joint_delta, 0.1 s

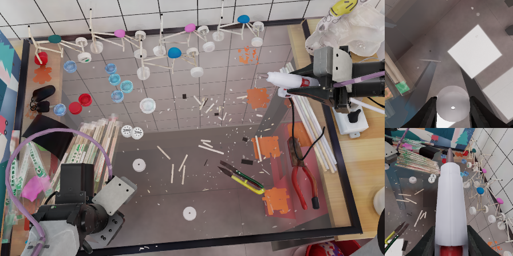R joints -17 103 95 -83 -65 -108, 357 -181 282, 26 87 -43, 95 -15 27, 24. L joints -2 73 26 -33 8 38, 195 199 22, 17 -15 -97, -65 -76 0, 28. Camera 56 28 853, 38 -3 -93, -8 -100 0

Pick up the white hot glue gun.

R500500500500500500486 L506502496494491501494
